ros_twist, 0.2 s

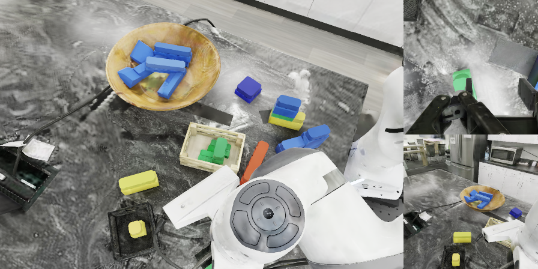R 350 369 96, 4 1 -100, -60 -80 -4, 60. Camera 385 428 697, 13 -43 -89, -95 -31 1

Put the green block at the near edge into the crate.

twist: {linear: {x: -0.029, y: 0.099, z: -0.008}, angular: {x: -0.02, y: -0.01, z: 0.47}}
gripper: {position: 0.059}
